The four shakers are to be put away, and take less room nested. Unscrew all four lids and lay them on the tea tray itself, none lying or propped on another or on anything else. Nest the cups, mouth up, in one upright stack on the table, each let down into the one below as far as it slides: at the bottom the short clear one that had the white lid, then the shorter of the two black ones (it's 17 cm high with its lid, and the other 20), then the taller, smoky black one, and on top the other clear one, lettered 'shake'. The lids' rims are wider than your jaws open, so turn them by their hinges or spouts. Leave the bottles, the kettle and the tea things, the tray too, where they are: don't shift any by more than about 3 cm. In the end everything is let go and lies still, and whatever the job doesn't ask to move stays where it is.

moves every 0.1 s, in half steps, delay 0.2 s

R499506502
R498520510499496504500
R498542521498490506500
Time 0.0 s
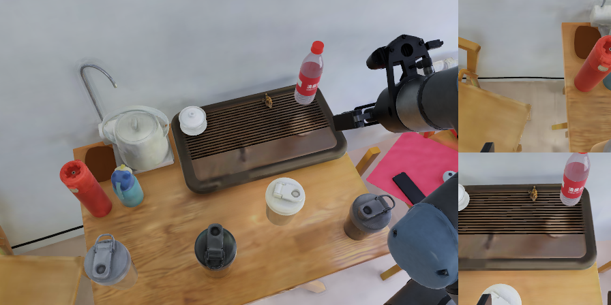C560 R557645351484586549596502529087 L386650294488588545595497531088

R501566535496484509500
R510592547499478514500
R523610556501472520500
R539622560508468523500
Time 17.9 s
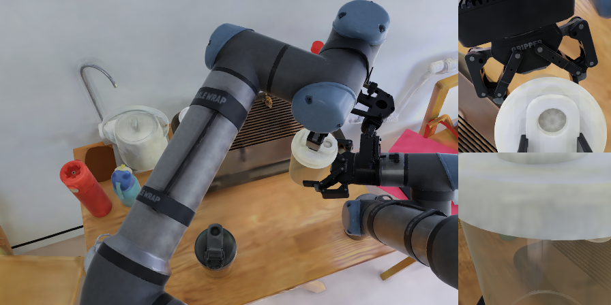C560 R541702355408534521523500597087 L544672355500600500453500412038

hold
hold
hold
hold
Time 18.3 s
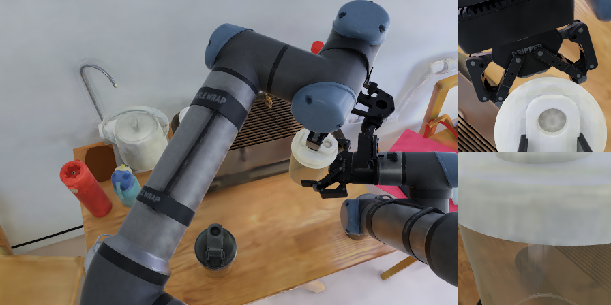C560 R540702355408534520521500598087 L544672355500600500453500412038

R503500499498502499460
R503502499498502499460
R503502499498502499460
hold
R500502500500500500460
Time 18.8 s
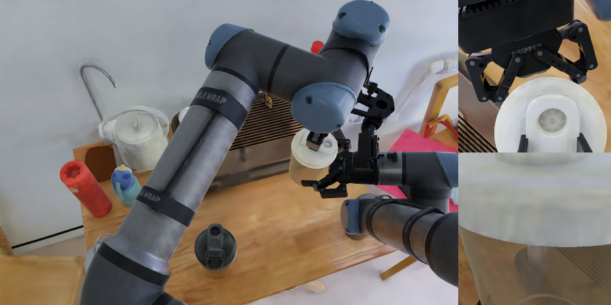C560 R540702355408534520522500598083 L544672355500600500453500412038

R500502500500500500460
R500500500500500500460
hold
hold
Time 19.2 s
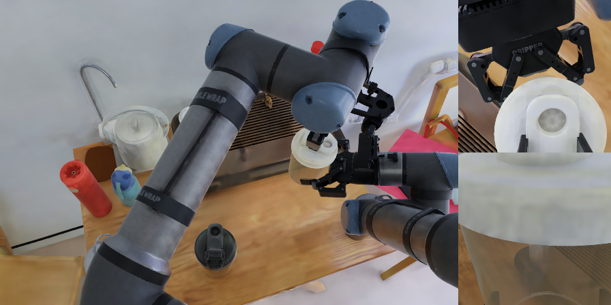C560 R540702355408534521522500598078 L544672355500600500453500412038

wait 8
L500500500500454500490
L500498500500406500490
L500498500500360500490
L500498500500330500490
L500498500500314500490
L500498500500306500490
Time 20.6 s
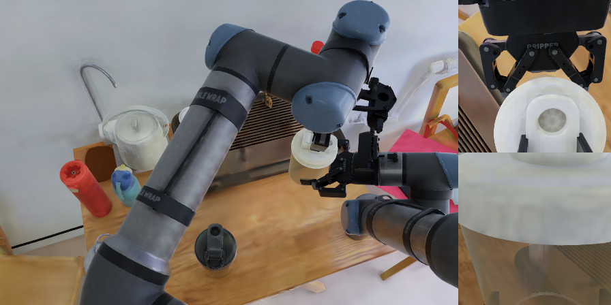C560 R540702355408534521522500597078 L544672355500600500482499402038

L500498500500300500490
L502496501500292500490
L502492501500332500490
L502488501500372500490
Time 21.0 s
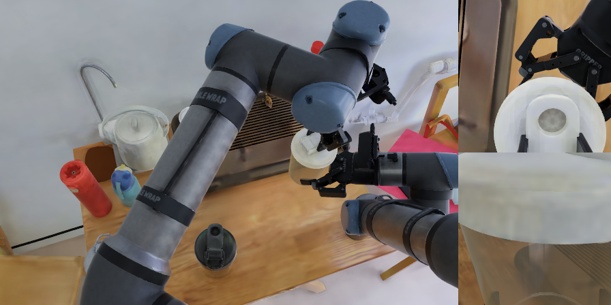C560 R540702355408534521522500597078 L544672355500600499550500413038

L502476501500414500490
L502464501500450500490
L502452501500476500490
L502442501502488501490
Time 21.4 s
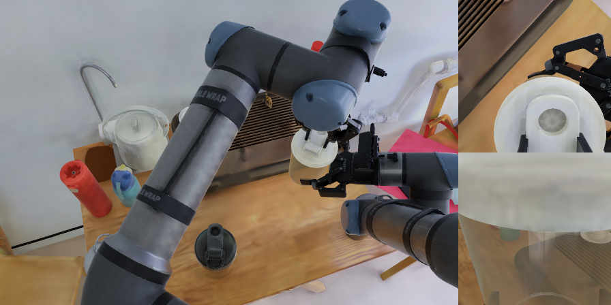C560 R540702355408534521522500597078 L544671355500600499589500454038

L464428514502512501490
L427416527503530499490
L391408541501548498490
L368402551500558500490
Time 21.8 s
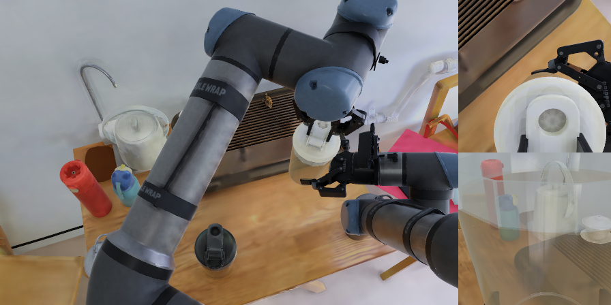C560 R540702355408534521522500597078 L543664355500600499591500459038

L394422540500548500490
L426446529500534500490
L457470515500520500490
L477484508500510500490
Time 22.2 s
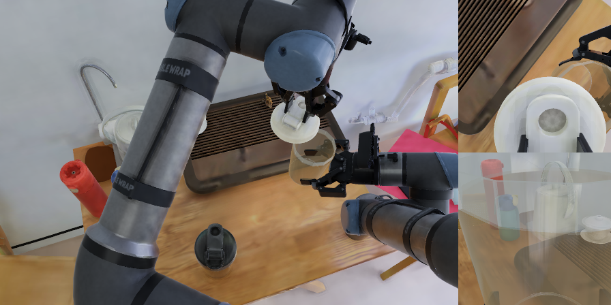C560 R540702355408534521522500597078 L530653360500600500581500441038

L490492505
L495496502
hold
hold
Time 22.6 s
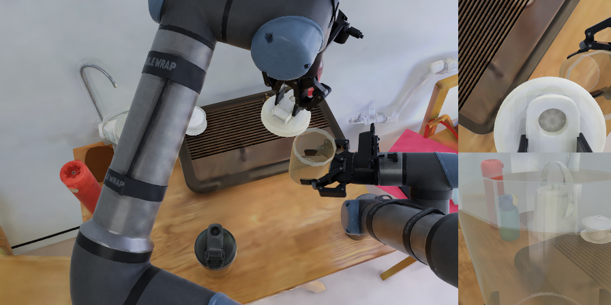C560 R540702355408534521522500597078 L526651361500600499577500436038

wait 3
L500508506
L492528520500502500490
L479560541500506500490
L462598563500512500490
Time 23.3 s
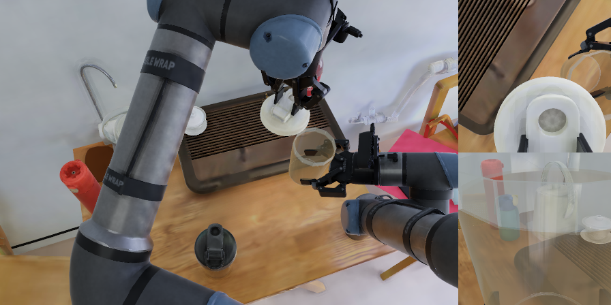C560 R540702355408534521522500598078 L526651362500600500577500436038

L443638581500518500490
L424674588501522498490
L405706587501526498490
L388730576501528498490
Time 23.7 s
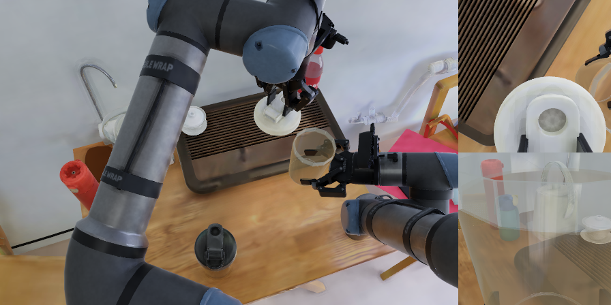C560 R540702355408534521522500598078 L522662369500600499574500433038

L410682553500522500490
L401690534500524500490
L395694517500524500490
L385706502502524501490
